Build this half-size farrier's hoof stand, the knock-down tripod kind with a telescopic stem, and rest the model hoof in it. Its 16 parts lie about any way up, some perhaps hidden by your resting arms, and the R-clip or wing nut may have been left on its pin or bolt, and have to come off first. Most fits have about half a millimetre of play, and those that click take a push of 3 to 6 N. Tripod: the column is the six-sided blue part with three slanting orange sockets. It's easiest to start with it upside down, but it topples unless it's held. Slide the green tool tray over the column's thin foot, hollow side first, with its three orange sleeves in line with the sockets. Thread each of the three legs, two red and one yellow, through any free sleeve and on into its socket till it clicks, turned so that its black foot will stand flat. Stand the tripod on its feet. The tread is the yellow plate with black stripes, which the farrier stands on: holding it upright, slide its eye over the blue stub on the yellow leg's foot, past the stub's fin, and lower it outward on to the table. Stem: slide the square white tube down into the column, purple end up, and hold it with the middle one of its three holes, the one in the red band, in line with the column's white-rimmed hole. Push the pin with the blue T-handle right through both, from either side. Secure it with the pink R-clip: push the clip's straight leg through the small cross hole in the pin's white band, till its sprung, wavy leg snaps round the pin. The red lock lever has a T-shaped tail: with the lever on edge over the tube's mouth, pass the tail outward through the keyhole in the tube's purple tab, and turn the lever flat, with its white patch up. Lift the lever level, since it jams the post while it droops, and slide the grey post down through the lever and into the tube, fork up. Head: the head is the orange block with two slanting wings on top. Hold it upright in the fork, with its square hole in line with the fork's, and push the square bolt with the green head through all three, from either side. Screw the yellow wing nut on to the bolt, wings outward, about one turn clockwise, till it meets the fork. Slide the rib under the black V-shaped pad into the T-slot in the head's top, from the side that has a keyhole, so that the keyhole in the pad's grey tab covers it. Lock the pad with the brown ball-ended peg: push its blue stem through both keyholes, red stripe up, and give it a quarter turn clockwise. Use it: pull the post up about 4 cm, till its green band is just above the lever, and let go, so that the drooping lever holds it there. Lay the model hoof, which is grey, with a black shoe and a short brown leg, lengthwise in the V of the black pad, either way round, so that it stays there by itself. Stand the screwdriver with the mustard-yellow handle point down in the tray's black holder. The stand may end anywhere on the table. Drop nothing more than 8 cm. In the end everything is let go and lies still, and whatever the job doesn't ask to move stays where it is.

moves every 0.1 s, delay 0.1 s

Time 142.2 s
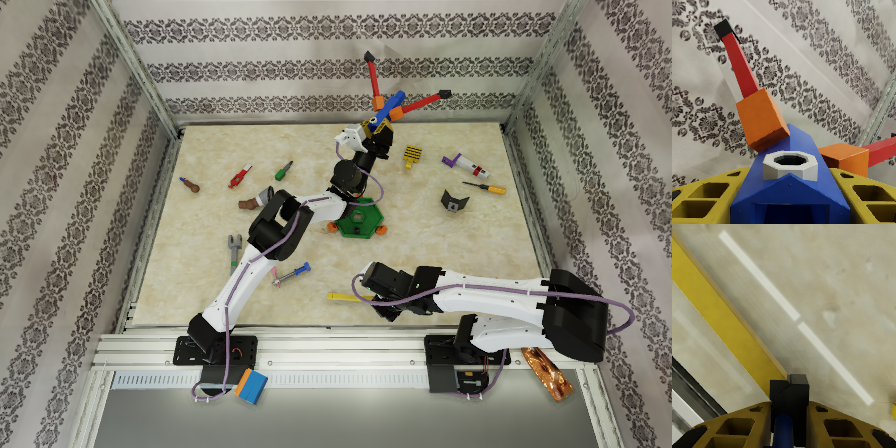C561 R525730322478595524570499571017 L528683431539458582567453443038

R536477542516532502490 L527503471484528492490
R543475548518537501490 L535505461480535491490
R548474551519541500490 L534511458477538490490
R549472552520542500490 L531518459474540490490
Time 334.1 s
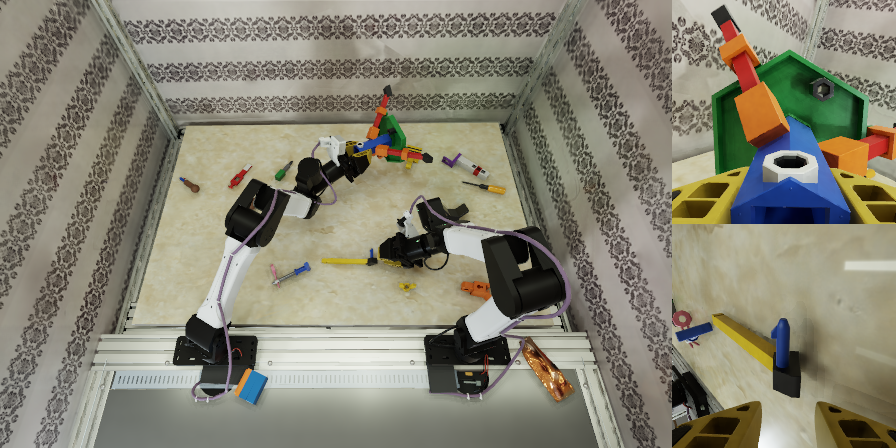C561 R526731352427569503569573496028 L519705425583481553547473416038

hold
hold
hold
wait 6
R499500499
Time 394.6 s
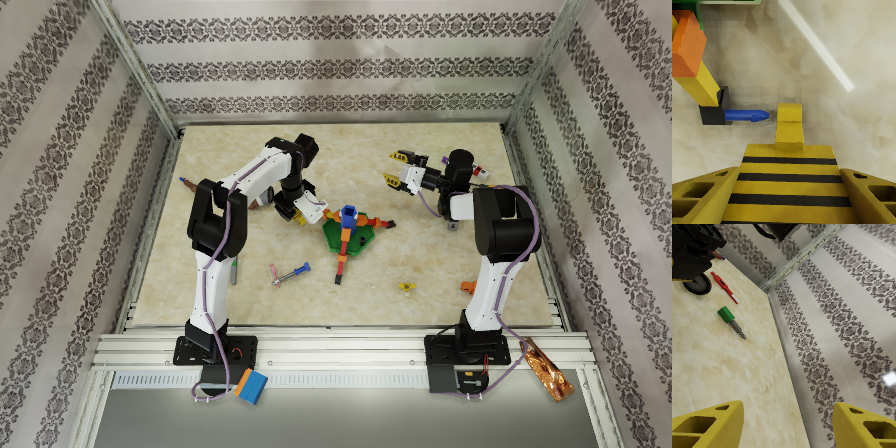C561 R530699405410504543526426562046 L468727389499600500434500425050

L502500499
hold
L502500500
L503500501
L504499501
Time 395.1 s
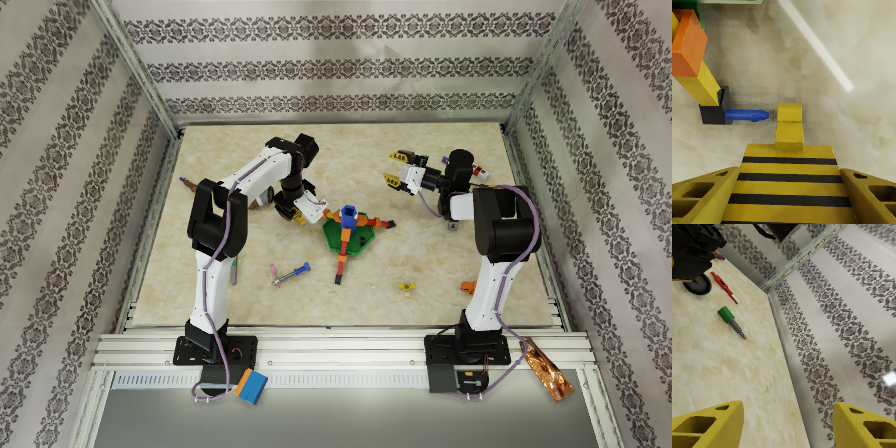C561 R530699405410504543526426562046 L468727389499600500434500425050

L504499502
L503499500
L503500499
L503500499
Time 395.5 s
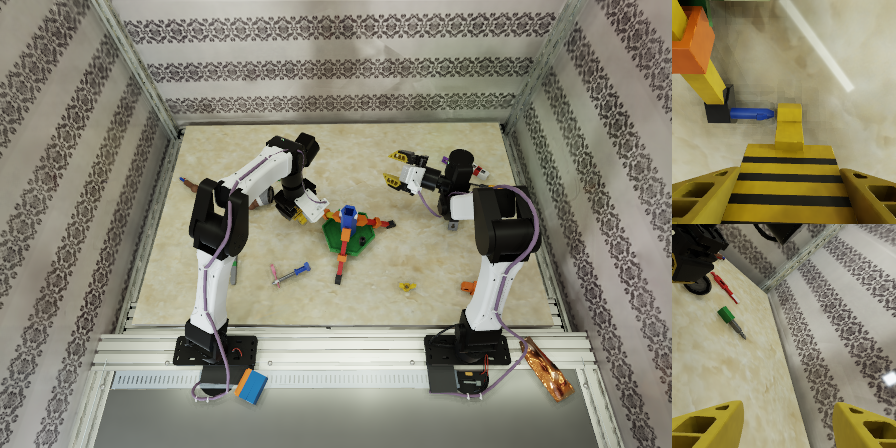C561 R530699405410504543526426562046 L468727390499600501435500424050

L502500499
L503499499
L503499499
L502499499
L502499498
L502499499
L502500498
L502500498
L502499499
L502500499
L502500499
L502500499
L502500499
L502500499
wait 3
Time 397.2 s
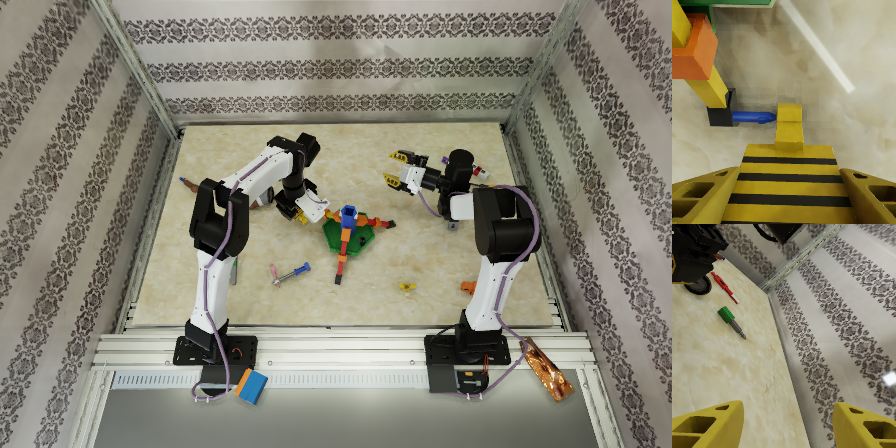C561 R530699405410504543526426562046 L469727389500600500434500424050

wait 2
L498500500
L499499501
hold
L500499502
L501500502
L502499503
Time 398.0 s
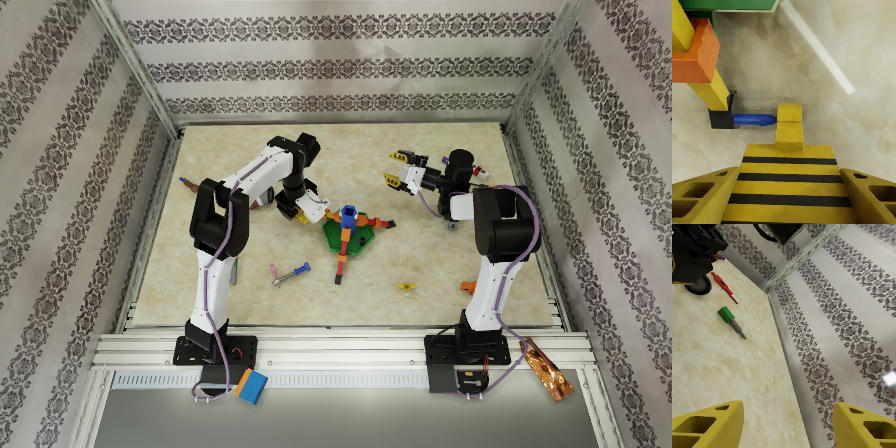C561 R530699405410504543526426562046 L470727389500600500434500425050

L502499503
L502499503
L502500502
L501499501
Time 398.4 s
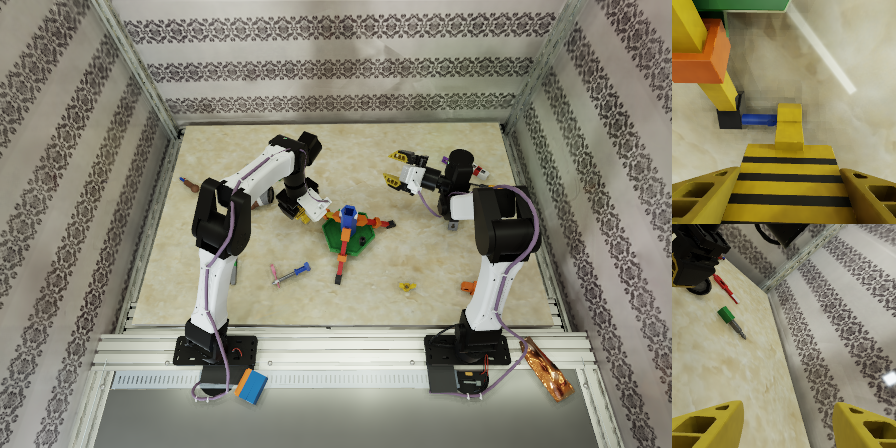C561 R530699405410504543526426562046 L470727390501600500434500425050

L502499502
L502499502
L501499501
hold
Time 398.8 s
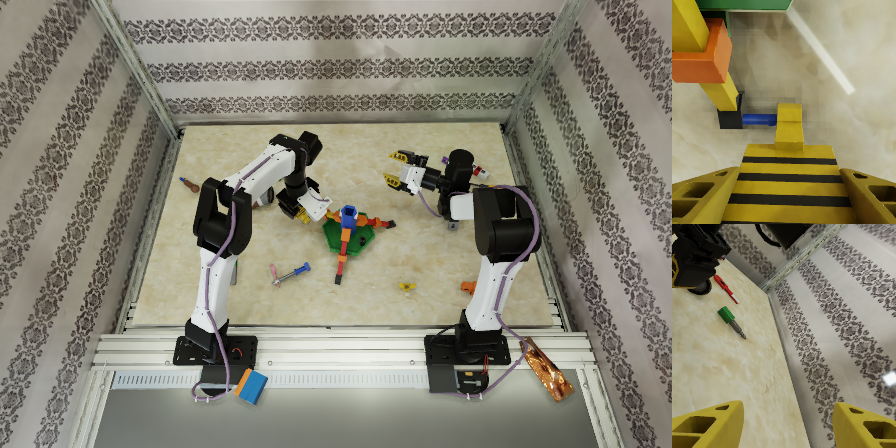C561 R530699405410504543526426562046 L471727391500600500434500425050

hold
L501500502
L502500502
L503500504
L503501505
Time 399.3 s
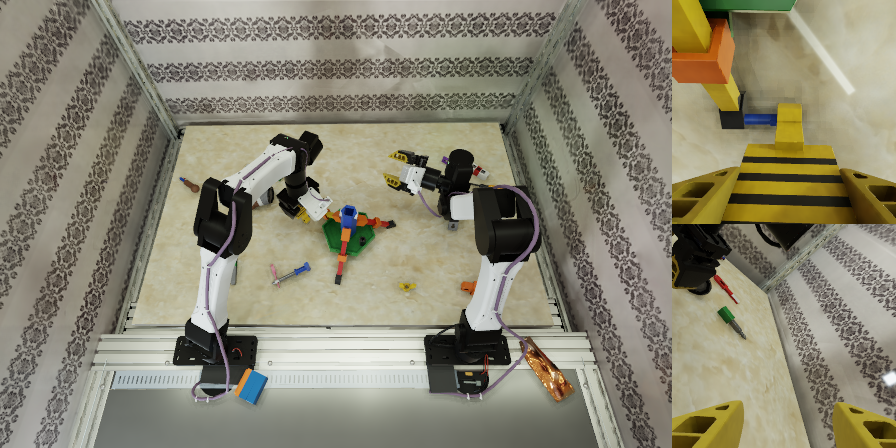C561 R530699405410504543526426562046 L471727391500600500435500424050

L502501504
L501501503
L501501502
L501501503
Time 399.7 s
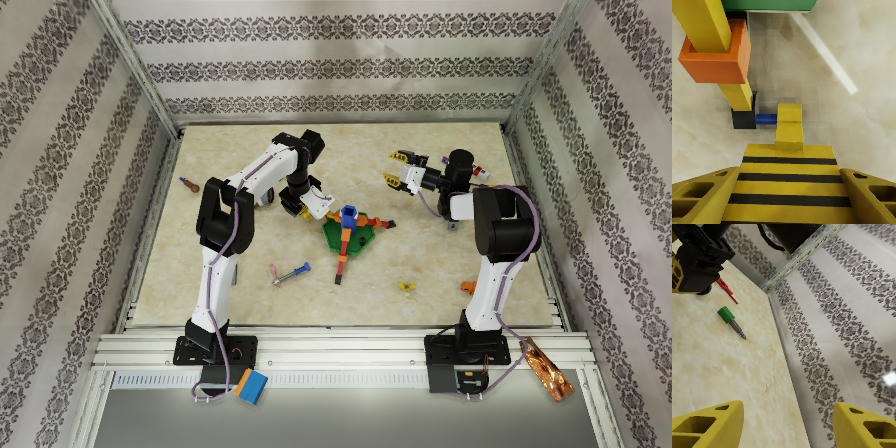C561 R530699405410504543526426562046 L472727392501600501434501425050

L502501503
L501501503
L501501502
L501501502
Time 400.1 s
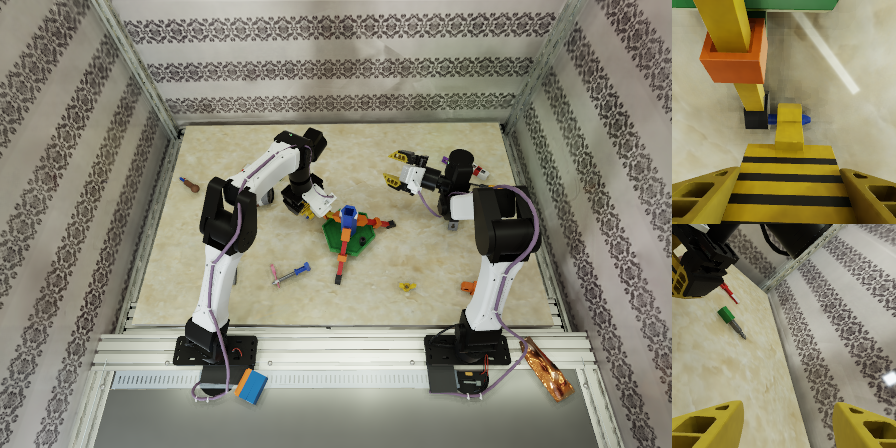C561 R530699405410504543526426562046 L474727394501600501434501425050

L501501502
L502501503
L501501502
hold
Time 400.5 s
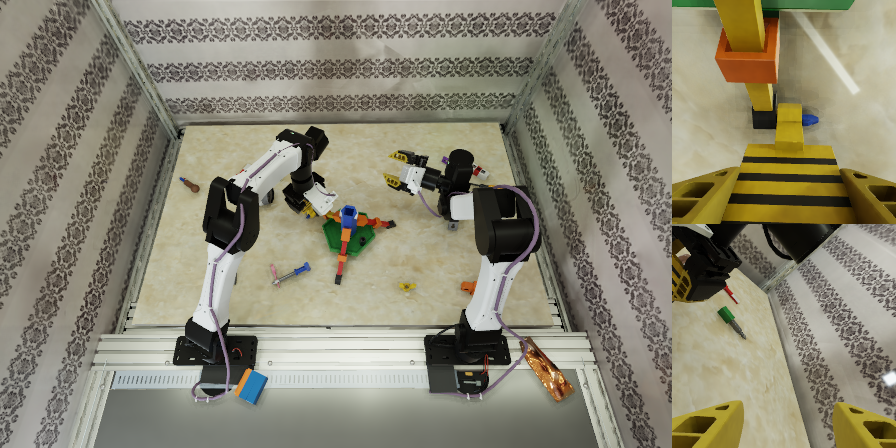C561 R530699405410504543526426562046 L475727395501600501434501424050

L500501500
hold
hold
hold
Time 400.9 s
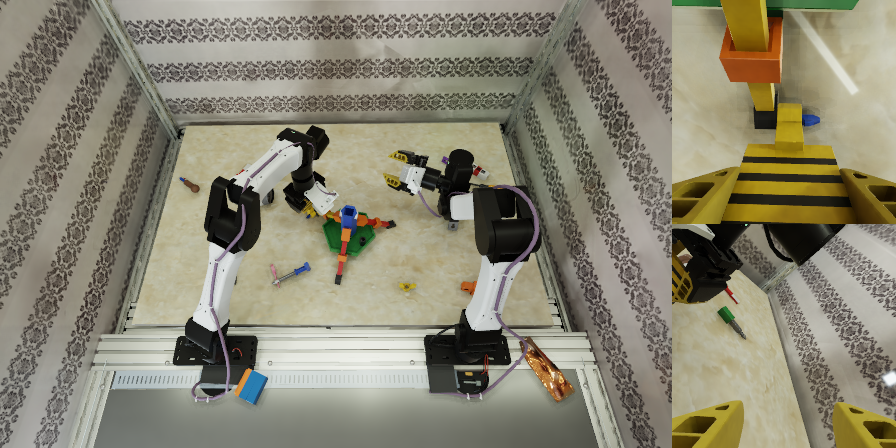C561 R530699405410504543526426562046 L475727395501600500435501424050

hold
hold
L497501502499500500509
L495501504499500498500
L490503508498501497500
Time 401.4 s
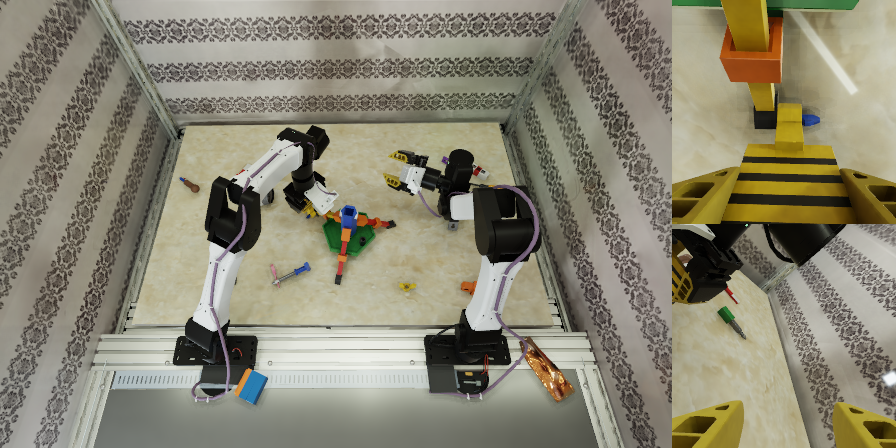C561 R530699405410504543526426562046 L475727395500600500435500424050

L486505512497501495500
L485508513495501493500
L482511516495501493500
L480516518496501494500
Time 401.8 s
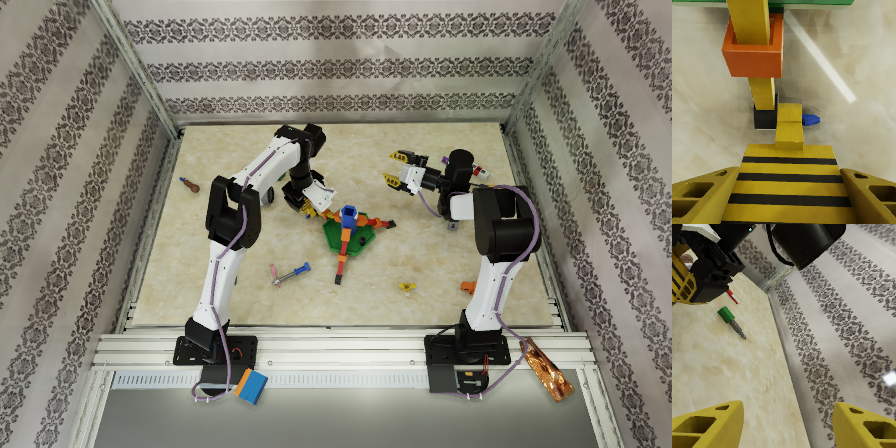C561 R530699405410504543526426562046 L474727396505600495434500425050

L478520519497501495500
L478524519498501496500
L478527518499501497500
L484524514499502497500
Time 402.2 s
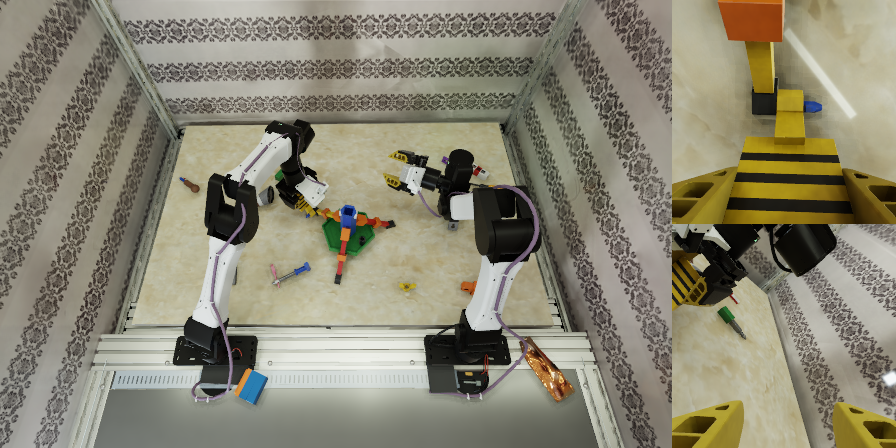C561 R530699405410504543526426562046 L470730400511599490435500424050

L491522509498503497500
L494518507498503496500
L494516506498502496500
L495515505498501495500
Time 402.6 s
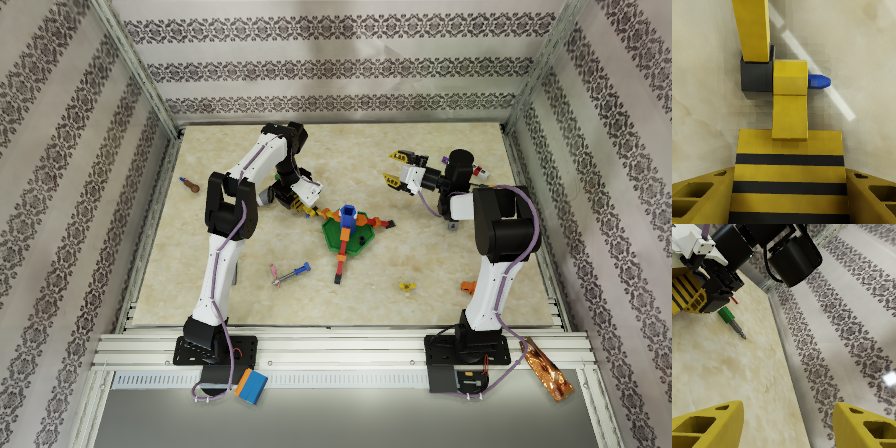C561 R530699405410504543526426562046 L467735402512599489435499424050

L496515504498502495500
L496516504498502495500
L496515504499502496500
L497513504499502497500
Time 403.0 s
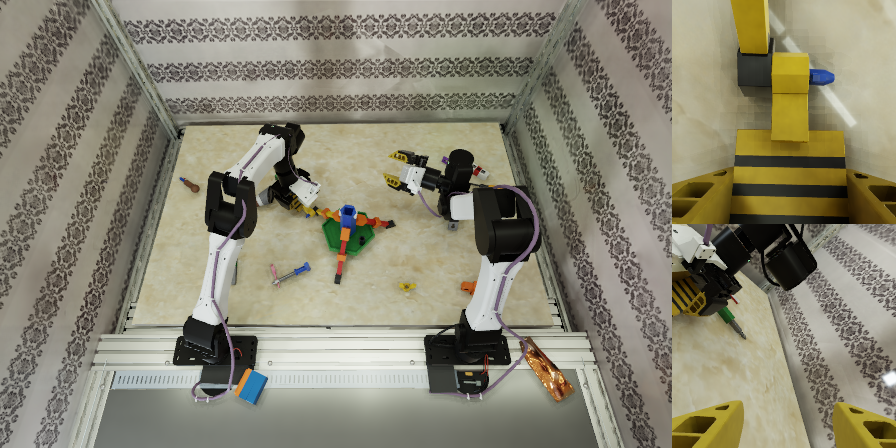C561 R530699405410504543526426562046 L466737403515598487435500424050

L497510503499502497500
L497508503
L497507502
L497506502
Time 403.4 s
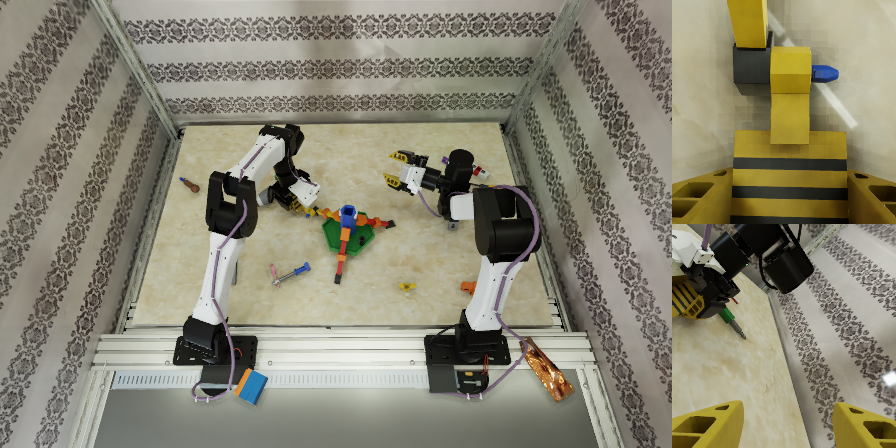C561 R530699405410505543526426562046 L466738403515598486435500424050

L498505501
L499504501
L499503500
L499503500
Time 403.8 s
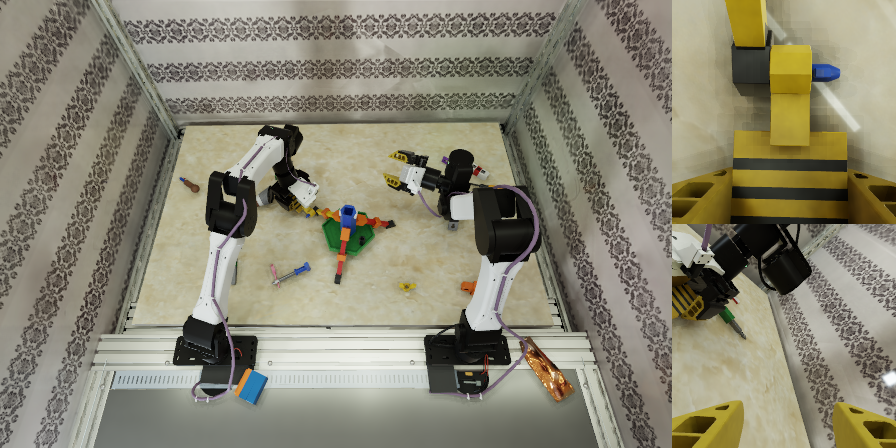C561 R530699405410505543526426562046 L466739403518597485434501425050

L499502500
L499502500
hold
hold
hold
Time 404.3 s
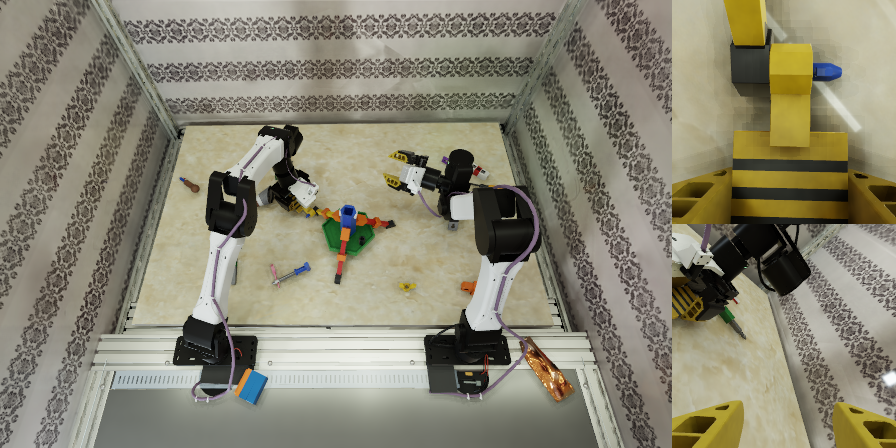C561 R530699405410505543526426562046 L466740403518597485433501425050

hold
hold
hold
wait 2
R497498502499500499500 L499499499500499501531
